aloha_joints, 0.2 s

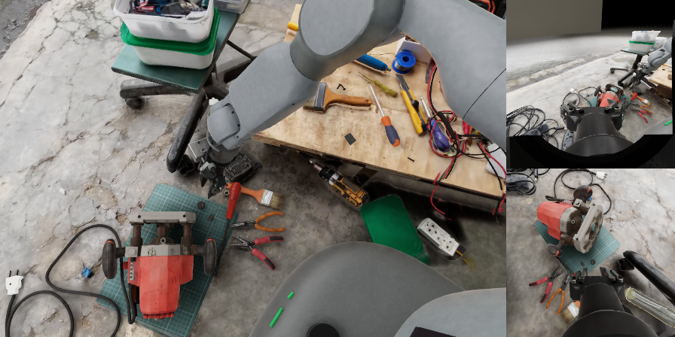R joints -156 -76 57 62 90 -7 -19, 529 -105 101, 11 32 -94, 94 -34 0, 37. L joints 109 -81 -75 -135 -12 33 47, 300 337 388, 78 -22 -58, -28 -96 -1, 97. Camera 241 40 961, 25 -30 -92, -77 -63 0
[1.908, -1.411, -1.313, -2.363, -0.210, 0.582, 0.819, 1.00, -2.722, -1.328, 0.988, 1.076, 1.571, -0.117, -0.337, 0.39]

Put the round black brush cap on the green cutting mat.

done
